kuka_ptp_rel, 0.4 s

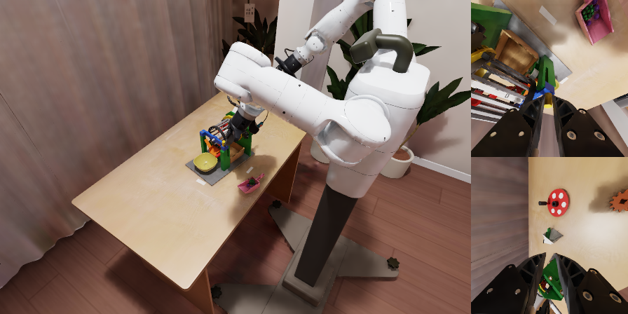R joints 59 -53 -108 -103 -139 26 4, 469 -319 221, 56 36 -75, -76 -14 -64, 17. L joints -23 -75 42 -105 -2 33 -62, 445 100 160, 41 30 -86, -58 82 1, 14. Camera -54 745 856, 41 -59 -69, -82 -57 0

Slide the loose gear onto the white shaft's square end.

R: PTP_REL {A1 -2.93, A2 -2.85, A3 0.41, A4 0.87, A5 1.25, A6 -2.99, A7 -3.35}
R: GRIP(74.8)
L: PTP_REL {A1 -2.64, A2 0.24, A3 -1.57, A4 -2.35, A5 -1.29, A6 0.52, A7 -1.94}
L: GRIP(29.2)
